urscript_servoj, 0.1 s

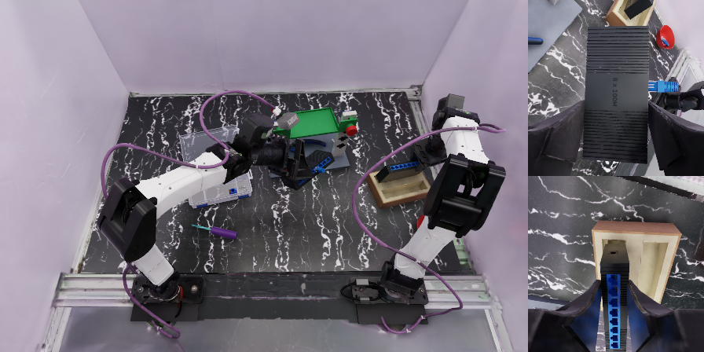R joints -20 104 83 -55 8 54, 353 -433 103, 17 -23 -96, -96 -26 -11, 27. L joints -43 93 71 -10 24 -26, 276 -67 197, 28 -82 -49, -61 -55 57, 67. Camera -186 13 939, 51 2 -86, 1 -100 -2
servoj([-0.3571, 1.8132, 1.4488, -0.9601, 0.1462, 0.9465]) # right
rq_move(175) # right
servoj([-0.7506, 1.6293, 1.2384, -0.1827, 0.4158, -0.4539]) # left
rq_move(57) # left

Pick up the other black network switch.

servoj([-0.3429, 1.8578, 1.4896, -0.9912, 0.1821, 0.9708]) # right
rq_move(215) # right
rq_move(107) # left
